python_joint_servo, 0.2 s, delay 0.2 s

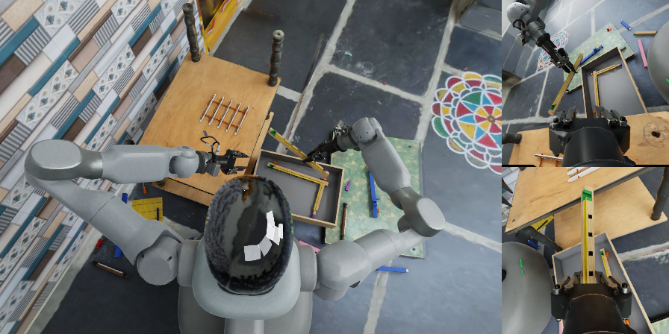R joints 3 33 -41 79 32 -41 -73, 480 -211 350, -8 58 -81, 86 -38 -35, 30. L joints 112 36 -58 -128 -37 5 5, 397 36 455, 34 -66 -67, -78 20 -59, 41. Camera -41 0 1533, 36 2 -93, 9 -100 2
right.servo_j([0.054, 0.575, -0.711, 1.371, 0.562, -0.723, -1.271])
right.gripper.move(0.030)
left.servo_j([1.952, 0.635, -1.016, -2.237, -0.643, 0.092, 0.086])
left.gripper.move(0.041)

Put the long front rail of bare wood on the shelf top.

right.servo_j([0.302, 0.580, -1.037, 1.445, 0.806, -0.725, -1.170])
right.gripper.move(0.000)
left.servo_j([1.958, 0.811, -1.115, -2.178, -0.678, 0.152, 0.120])
left.gripper.move(0.040)
